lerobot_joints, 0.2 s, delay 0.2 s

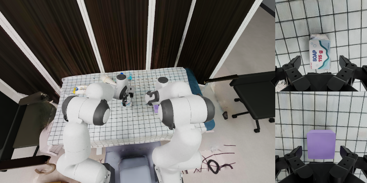R joints -8 6 6 -144 -2 151 43, 465 -264 89, 0 -1 -100, -100 -3 0, 85. L joints -23 26 0 -118 0 144 30, 543 16 62, -1 0 -100, -99 14 1, 85. Camera -135 -48 1167, 57 -4 -82, -10 -99 -2
{"right_j1.pos": -7.8, "right_j2.pos": 6.4, "right_j3.pos": 6.1, "right_j4.pos": -144.5, "right_j5.pos": -2.2, "right_j6.pos": 151.1, "right_j7.pos": 43.4, "right_grip.pos": 100, "left_j1.pos": -22.9, "left_j2.pos": 26.5, "left_j3.pos": -0.2, "left_j4.pos": -117.9, "left_j5.pos": 0.2, "left_j6.pos": 143.8, "left_j7.pos": 29.9, "left_grip.pos": 100}

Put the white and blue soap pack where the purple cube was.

{"right_j1.pos": -7.9, "right_j2.pos": 3.0, "right_j3.pos": 6.2, "right_j4.pos": -144.3, "right_j5.pos": -1.0, "right_j6.pos": 147.3, "right_j7.pos": 42.3, "right_grip.pos": 100, "left_j1.pos": -22.8, "left_j2.pos": 28.6, "left_j3.pos": -0.3, "left_j4.pos": -117.7, "left_j5.pos": 0.7, "left_j6.pos": 146.2, "left_j7.pos": 30.1, "left_grip.pos": 100}
